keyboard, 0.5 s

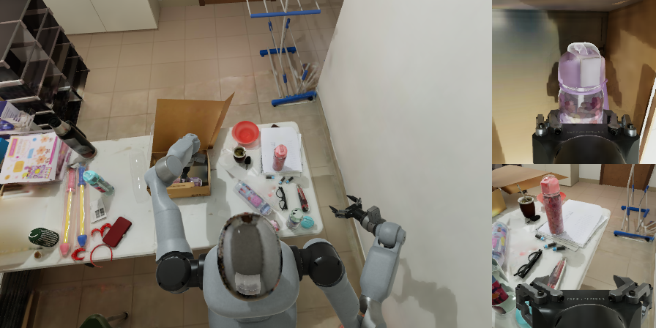R 422 1209 419, -39 61 69, 87 1 49, 102. L -373 1368 567, -28 90 -34, 6 -34 -94, 64. Camera 1404, -1 89 45, 100 1 0

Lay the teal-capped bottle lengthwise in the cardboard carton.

L> d1 r4 w1 z15
